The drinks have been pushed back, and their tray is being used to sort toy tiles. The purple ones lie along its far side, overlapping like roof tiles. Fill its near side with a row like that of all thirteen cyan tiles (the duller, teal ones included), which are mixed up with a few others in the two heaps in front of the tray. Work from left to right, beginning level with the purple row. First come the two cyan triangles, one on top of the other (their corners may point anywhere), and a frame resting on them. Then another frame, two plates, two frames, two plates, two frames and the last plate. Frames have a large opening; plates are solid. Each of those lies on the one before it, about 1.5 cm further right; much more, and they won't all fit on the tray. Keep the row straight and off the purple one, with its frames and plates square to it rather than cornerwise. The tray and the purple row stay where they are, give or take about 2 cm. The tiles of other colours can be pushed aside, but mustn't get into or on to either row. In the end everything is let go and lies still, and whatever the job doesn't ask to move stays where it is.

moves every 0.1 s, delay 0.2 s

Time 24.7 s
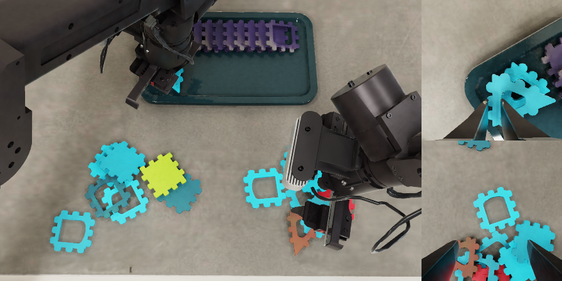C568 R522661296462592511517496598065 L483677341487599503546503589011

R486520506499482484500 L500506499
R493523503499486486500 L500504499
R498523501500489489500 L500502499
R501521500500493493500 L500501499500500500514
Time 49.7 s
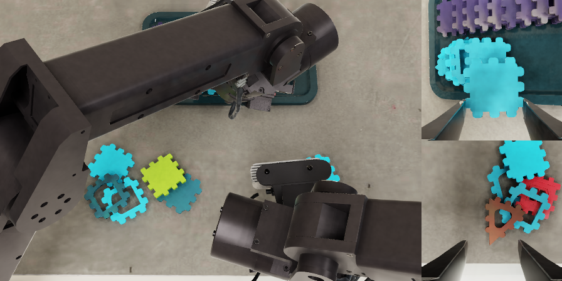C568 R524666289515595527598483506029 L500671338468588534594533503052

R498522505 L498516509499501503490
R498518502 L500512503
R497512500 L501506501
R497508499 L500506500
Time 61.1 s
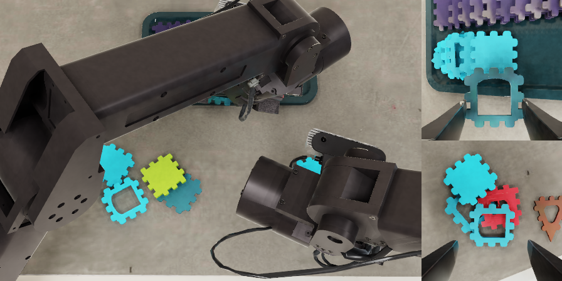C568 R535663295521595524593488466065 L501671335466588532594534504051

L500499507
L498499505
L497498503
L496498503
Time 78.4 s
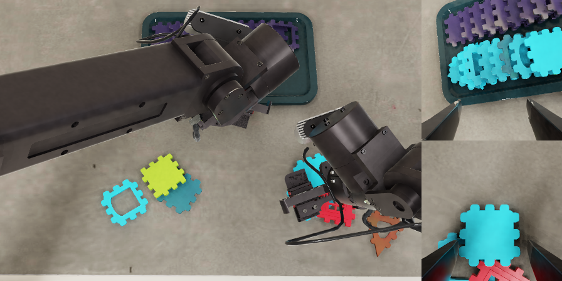C568 R534674308490594533593497536065 L493669334482585550595528488061

R498500499499500501477 L481497479497509495500
R500500499500500500487 L482497480496509495500
R501500500500500500491 L482497479496510495500
R501494500500500499491 L482497479497510496500
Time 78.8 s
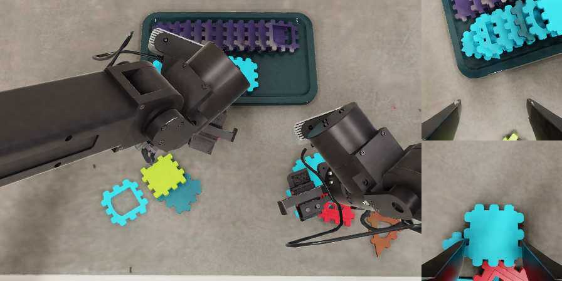C568 R533674308488594533593499537052 L484668325490587548594524477061

R501489500500500500491 L482497478497510496500
R496481506501502501490 L482497479497510496500
R492477511501503503490 L481498479496510495500
R487479518502506505490 L481498478496510495500
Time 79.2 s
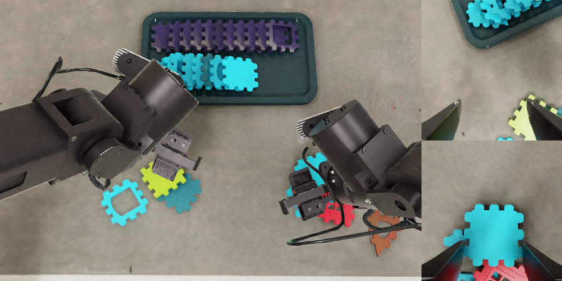C568 R533670308489594533593498537052 L474667316498590544591519464061

R485485521502508506490 L482498477496510496500
R482489523502508507490 L482499477496510496500
R480491525502508507490 L481500477496511496500
R478492527502509508490 L484500479496511496500
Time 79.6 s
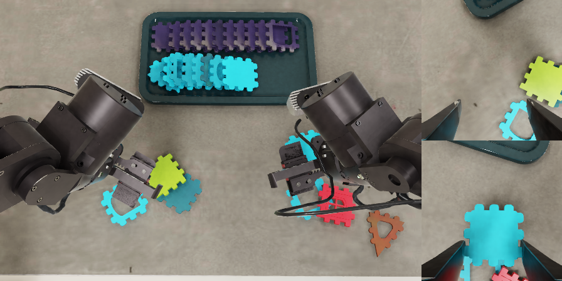C568 R528665314486593535595502531052 L467667308506591540589514456061

R478494527503509508490 L487500481496511496500
R479495527503509508490 L490500484497511496500
R480496527503509508490 L492499486497511496500
R482496524503509508490 L495499488496511496500
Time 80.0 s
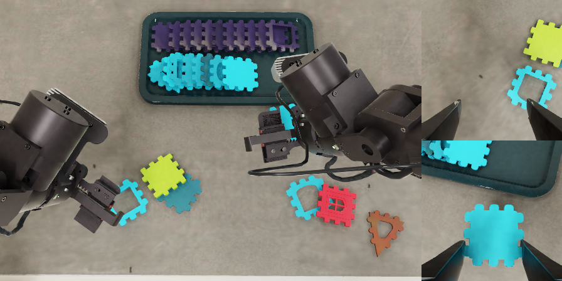C568 R521662325483590539597510521052 L459668300513593535583509445061

R484497521503509508490 L496499489496511496500
R487498518503509508490 L498499491497510496500
R488498516504509508490 L499499492498508496500
R490498514504509508490 L500499493499505496500
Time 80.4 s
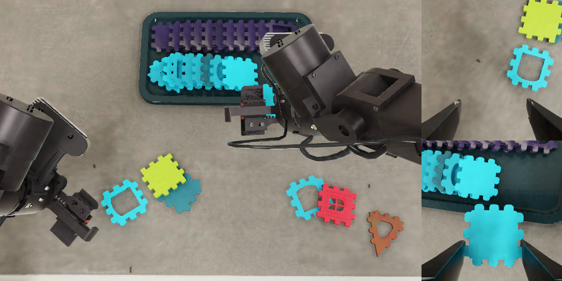C568 R516662331479588543598517513052 L456668297518594530578505438061

R492498513504509508490 L500499493500503497500
R494499511503508506490 L500498493500503497500
R495500509502506505490 L499498494500502497500
R495500508501504503490 L501498495500502497500
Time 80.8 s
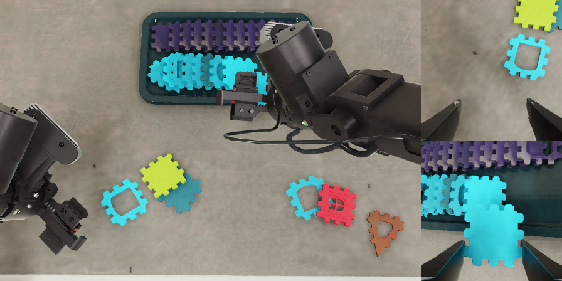C568 R514661336476584548597525504052 L455668295520594528575503434061

R495499508501502502490 L503498497500502497500
R495499508 L504498498500502497500
R494499508 L504498499500501497500
R496499506 L505498499
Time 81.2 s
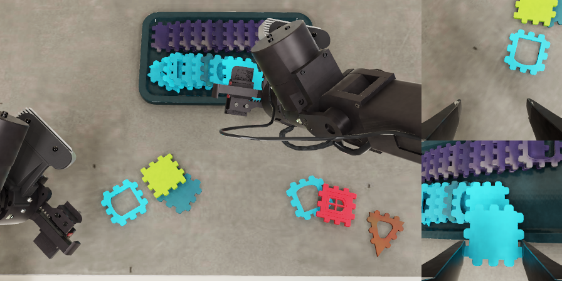C568 R512662338476584549596528501052 L454668294521594528575503434061

R497498504 L505498499
R498498503 L503498499
R498498503 L502499500
R498499503
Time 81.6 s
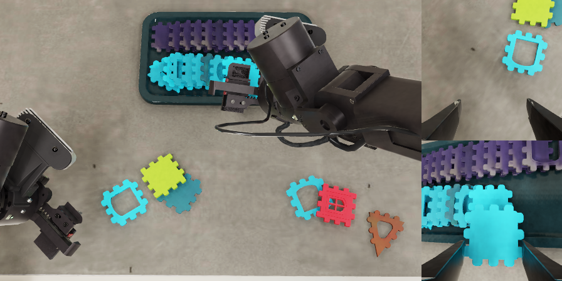C568 R511662339475583549596528501052 L454668293523593528575502433061

R499499503
R499499502
hold
hold
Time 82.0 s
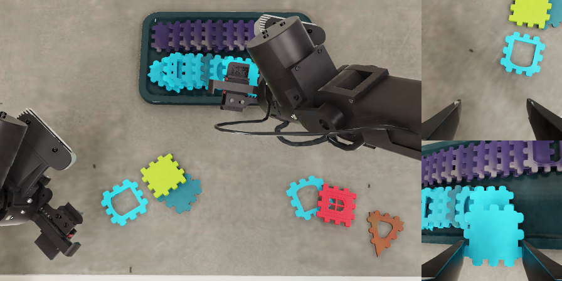C568 R511662339475583550596528501052 L455668293523593528575501433061

hold
hold
R501501510 L508501503501503499462
R501502520499500501490 L515502507502505499462
R501509521498498502490 L522506511504508497476
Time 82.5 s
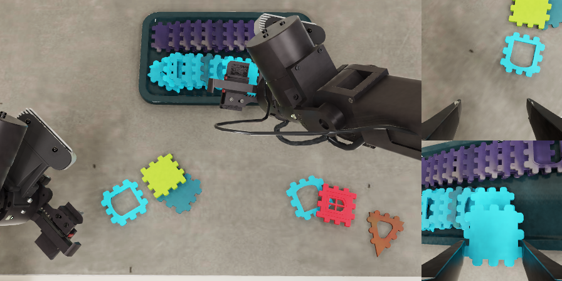C568 R511662341475583550596529500052 L455668294524593528574501433047

R500516516497497502490 L524508513506510495495
R499517507498497501490 L524512513507511494500
R497512502 L523515513507512495500
R497506499 L517518510506510496500
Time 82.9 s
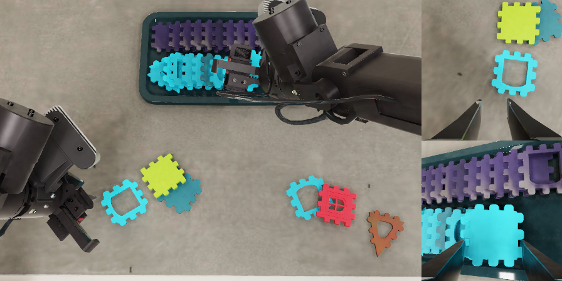C568 R512667348474584548595530499052 L464672298531591529566501425023

R498506497 L511519508506508496500
R499504497 L506516505504505497500
R499503497 L504513504503502498500
R499502497499498500514 L502508503
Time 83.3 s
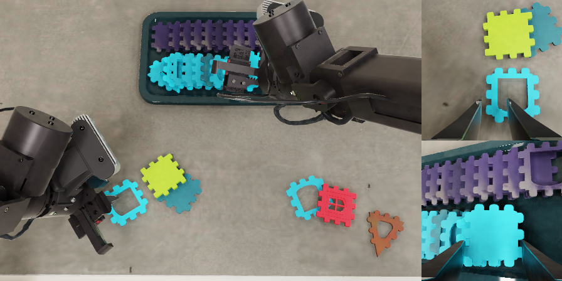C568 R512668348473583548595531499052 L468680300538588529557503418023

R499502497499498500514 L501506502
R499502497499499500510 L499505500
R500502498 L497505498
R500498498 L496505497498500503500
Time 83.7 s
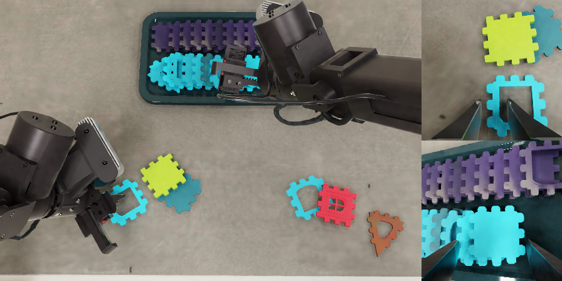C568 R511668348473583548595531500064 L470681301541586532557504418023

R500495498 L495505497498500503500
R500488499 L495504497498499503477
R500482500 L495505497498499503477
R505481492 L494504499499499503490
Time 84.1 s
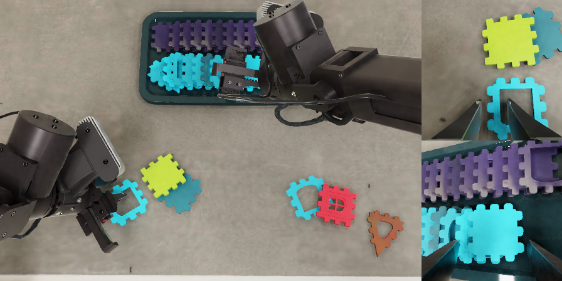C568 R512668348473584547595530500064 L470681301541586531556503417017

R511484482498500499500 L495503499500499503492
R516489475496501498500 L495497500500499503492
R518492472495501497500 L495492499499498503492
R519495471494502497500 L502483503500497502492
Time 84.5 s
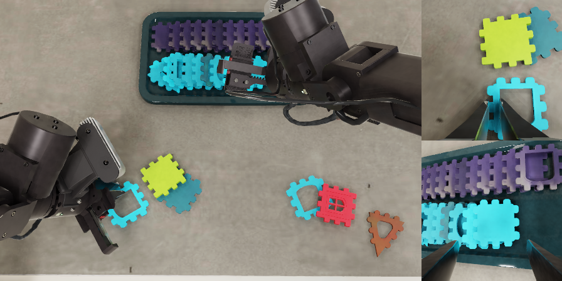C568 R515661343474585546595530500064 L470681301540586531556503417009

R519496471494502497500 L513474508501496499492
R520496471494502497500 L524472516503492498492
R520496471495503497500 L529476519503488498492
R520497471495503497500 L531481521503486498492
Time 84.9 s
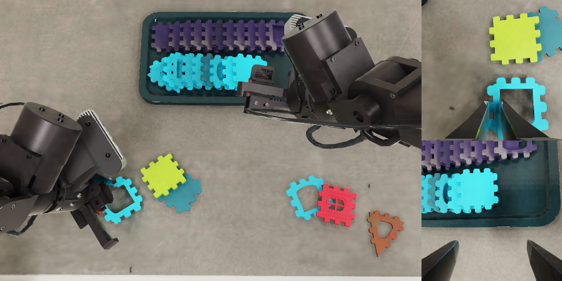C568 R522660332477589540597526497064 L470676303531589533561508421009

R520497472495503496500 L532483522503485498492
R520498472494502496500 L532484522503485498492
R521498472494503496500 L532486522503485498492
R521498471494503497500 L533488522503486498492
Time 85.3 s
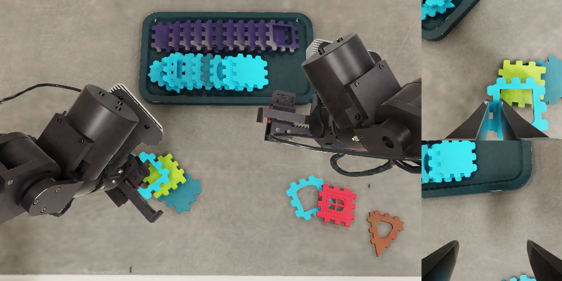C568 R528659322481592535597522494064 L478672311520589541574514434009

R521498470495503497500 L533489522503486498492
R521499470495502496500 L533490522503486498492
R521499471494502496500 L532491521503486499492
R521499471494503496500 L532492521502486499492
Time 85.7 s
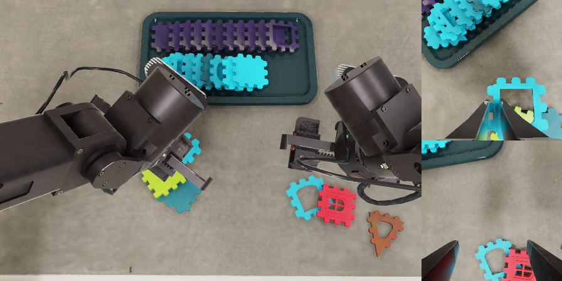C568 R535659313485594529598519491064 L487670318510588546582518446009

R521500471494503496500 L532493520502485499492
R519500473495503496500 L532495520502485499492
R518500476495503496500 L531496519502485499492
R515500480495503496500 L527497517503486499492
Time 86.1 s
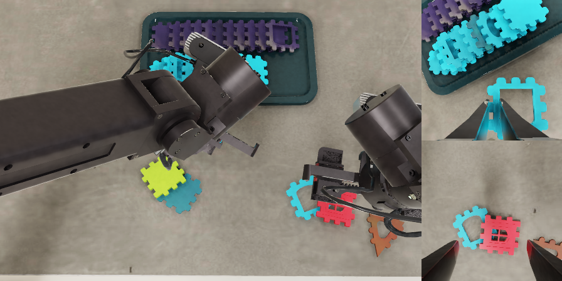C568 R542659302489597523598514489064 L496668327498587550590524463009

R514501483494503496500 L524498515503486500492
R511500486494502496500 L521499512502485500492
R510500487495502497500 L518499510502485500492
R506499492497502498500 L512499505501490499492
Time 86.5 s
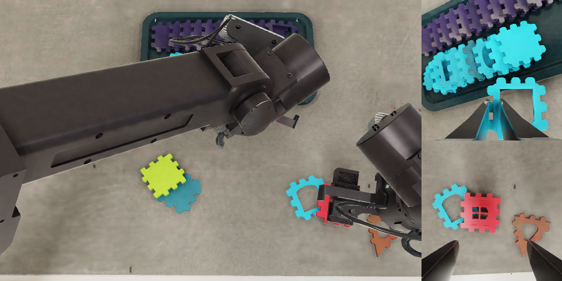C568 R547660295495599515599507486064 L505668334484584551594529482009

R505499494498502499500 L510499503501491499492
R505499494497502499500 L512499505502489499492
R504499495 L510500503502491499492
R504499495 L508501502501493499492
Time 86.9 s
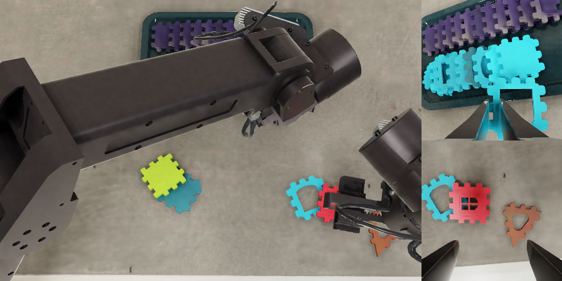C568 R549661293497599512599505485064 L507668336475583550595532493009

R504499494 L509500504501493498492
R505499493 L510501504501495498492
R506500492 L510501503500498498492
R505500494 L511501503
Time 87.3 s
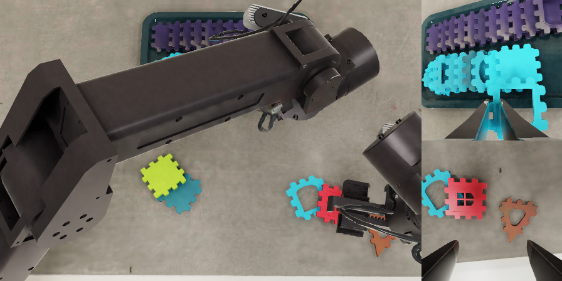C568 R550661291497599511599505484064 L509668338469581549594534503009

R503500497 L511501504500500497492
R502499499 L509501503
R502499499 L507501501
R502499499 L506501501
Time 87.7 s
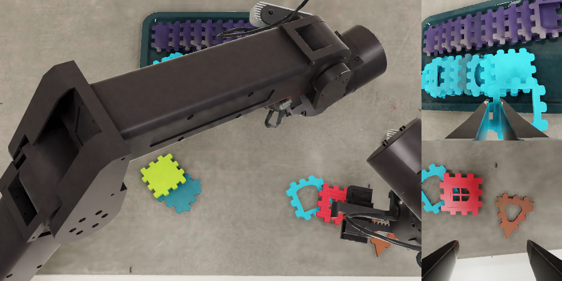C568 R550661290497599511599505484064 L511668339469581549594534503009

R502499499 L506501501
R502499499 L506501501
L506500500
L505500500
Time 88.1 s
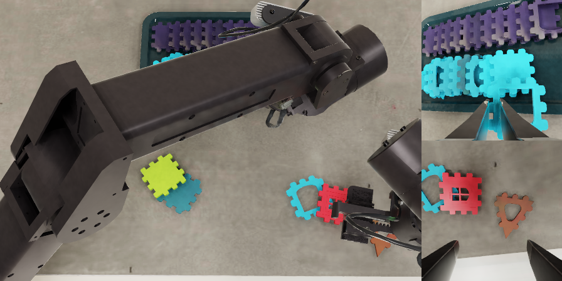C568 R551661290497599511599505484064 L511668339469581549594534503009

L504501500
L503501499
L502501499
hold
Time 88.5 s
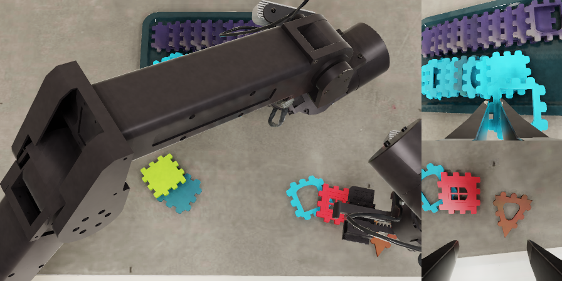C568 R551661290497599510599504483064 L512668339470582549595533503009

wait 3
L501500506
L501501513501499500492
L499504518501499502492
L497506521501499503492
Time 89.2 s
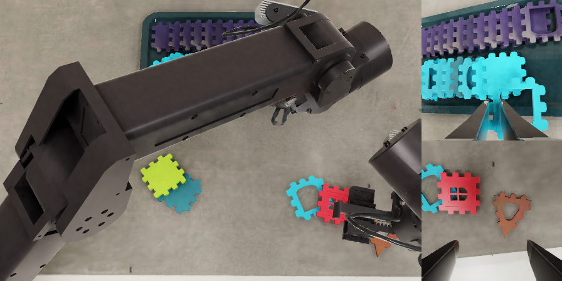C568 R551661290497599511599504483064 L514669341472582550595531504009

L497510517501500503492
L497513512501500503492
L498512507
L499510504
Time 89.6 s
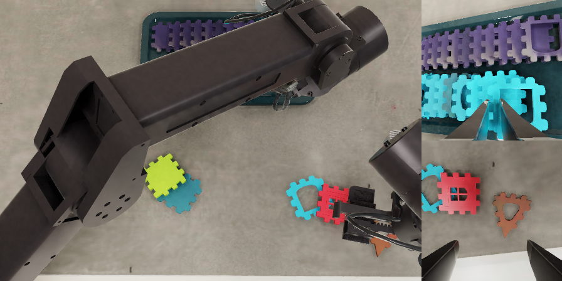C568 R551661290497599511599504483064 L513673347469581549594532505009

L498505503
L497505502
L496502502
L496501502
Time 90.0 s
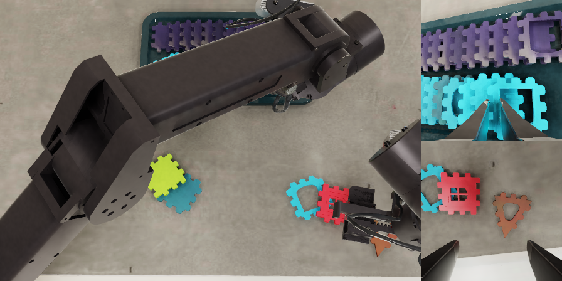C568 R551661290497599511599504483064 L514675348470581549595532505009

L497500502501500502514
L497499502501500502514
L496499502501500502511
L496499502
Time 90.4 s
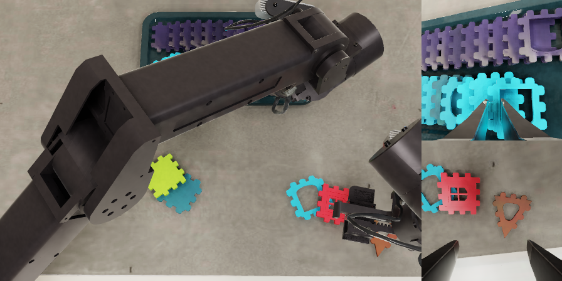C568 R551661290497599511599504483064 L514676348470581550595532505021

L497496501
L498493501
L499487501
L500483501
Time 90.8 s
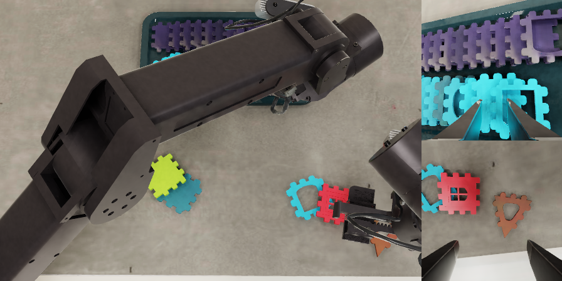C568 R551661290497599511599504483064 L513675348468581550594534505022

L492483492500499499500
L483486483499497498500
L481488478497494495540
L483491476496492492540
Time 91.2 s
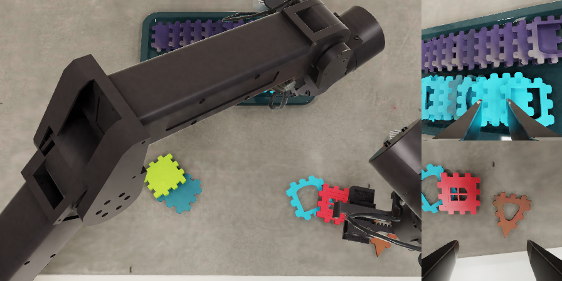C568 R551661290497599511599504483064 L510671346467581549594534506022

R495501507 L483493474496491491527
R490503513501500500500 L482493474496491491508
R484506519503500501500 L482494474496491491500
R482509522504500502500 L482494474495491492500
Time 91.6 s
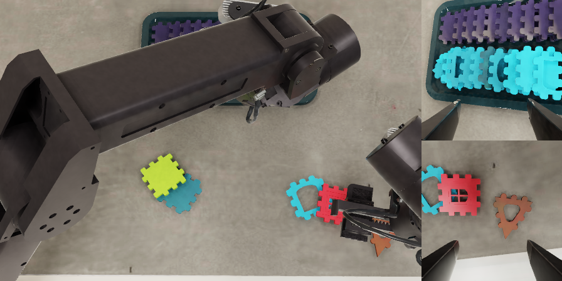C568 R550662292498599510598504483064 L501667335469585542595528514063

R482514521504500502500 L482495474495490492500
R483517520503500502500 L481495474495490492500
R487520514 L481495474496490492500
R490522509502500501500 L481495474496491491500
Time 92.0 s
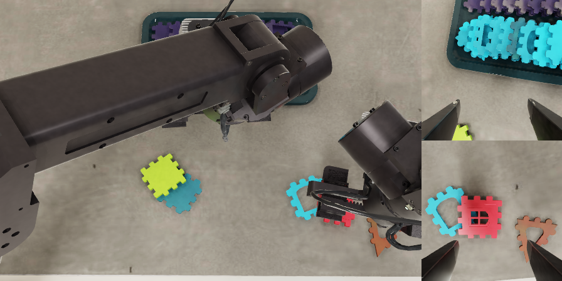C568 R544666299497599514598506483064 L494665325472590534595521524063

R494520505 L481495474496491491500
R496516503 L481495474495490492500
R497511502 L481496474495490492500
R498508500 L480496473495490492500
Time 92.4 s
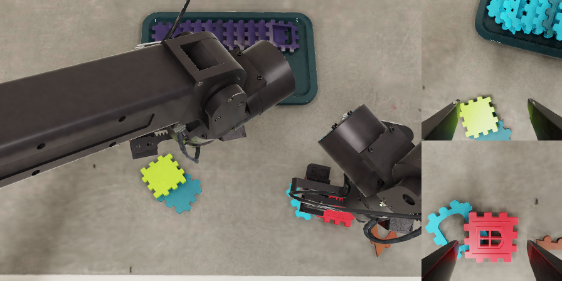C568 R541673301496599515598506483064 L488664316476593528594514532063

R499505500 L480496473495491492500
R499503499 L481497474495491492500
R499503499 L482498477495491493500
R499503499 L484498479495491493500
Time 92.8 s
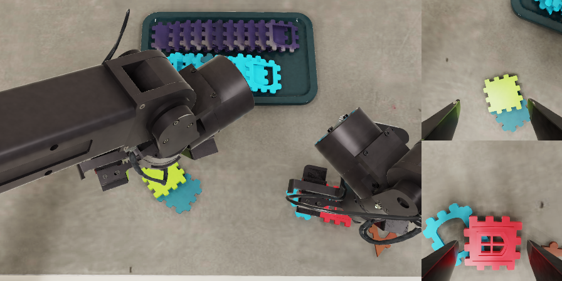C568 R541674302496599516598506483064 L479662305482596520590508543063

R499503499500500501476 L487498481495491493500
R499503499500500501476 L490498483495490492500
R498502498499499501486 L492499486495490492500
R497502498499499501489 L493499488495491493500
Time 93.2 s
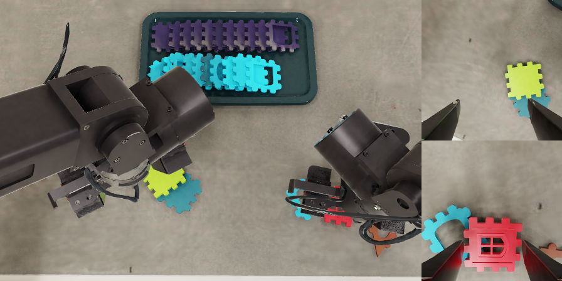C568 R541674302497599517598506483053 L475662299488598514585503552063

R497496498499499501489 L495499490495493494500
R498490499499500501489 L495499491496494495500
R499483502 L496500492498497497500
R501479505499500498490 L496500492
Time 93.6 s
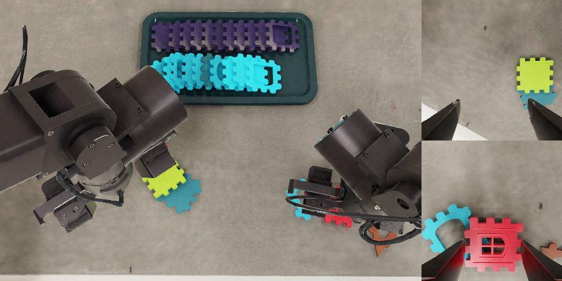C568 R541673302496599516598507483052 L472662295494600508579500561063

R504482513499499496490 L496500492
R507485520499499494490 L496499493
R508491526499499492490 L497499495
R508495528499499492490 L499499496
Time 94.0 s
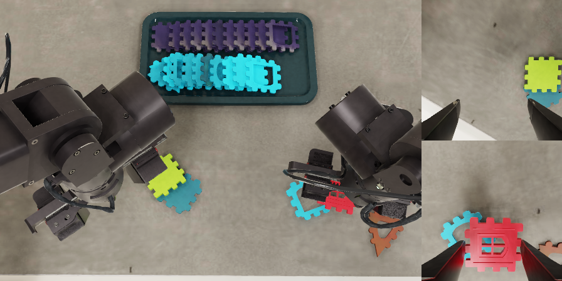C568 R540667306498599515598505482052 L470662293495600507578500562063

R508502528499498493490 L500499497
R508506527500498493490 L500499497
R506513521500498494490 L500499497
R504517516500499496490 L500499497
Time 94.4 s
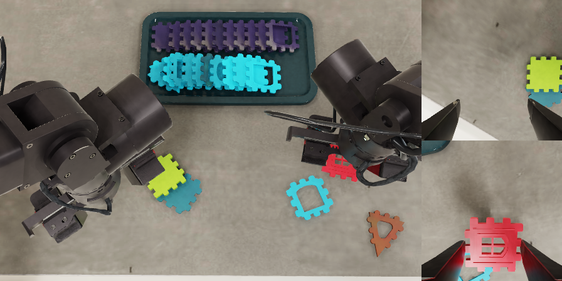C568 R543668318507599514598496482052 L470662293495600507578499562063

R502516508 L500499498
R501513504
R501508501
R502505501
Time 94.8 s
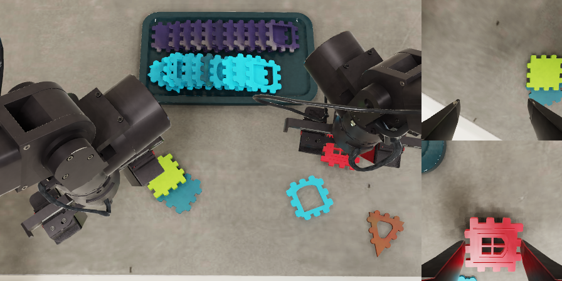C568 R543673321510599514598493482052 L470662292496600507578499562063

R502502501
R502501500
R502500500500499498514
R502500499500499499513
